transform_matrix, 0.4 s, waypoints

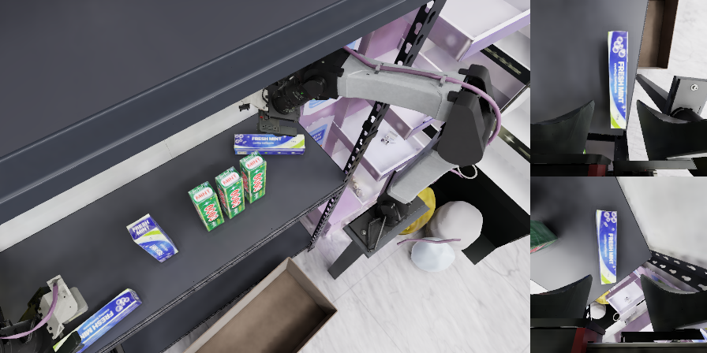R 335 -277 156, 48 24 -84, 79 -53 30, 83. L 185 336 100, 9 -52 -85, -99 -11 -3, 72. Camera -60 40 795, 38 -27 -88, -58 -81 0
right matrix: 0.375 0.792 0.481 0.335 0.815 -0.529 0.237 -0.277 0.442 0.303 -0.844 0.156; gripper: 0.083
left matrix: 0.077 -0.993 0.086 0.185 -0.848 -0.111 -0.519 0.336 0.525 -0.033 -0.850 0.100; gripper: 0.072

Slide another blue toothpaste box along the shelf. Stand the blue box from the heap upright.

right matrix: 0.443 0.790 0.424 0.333 0.823 -0.546 0.158 -0.298 0.356 0.279 -0.892 0.104; gripper: 0.084
left matrix: 0.086 -0.994 0.071 0.180 -0.869 -0.109 -0.482 0.343 0.487 -0.020 -0.873 0.095; gripper: 0.073
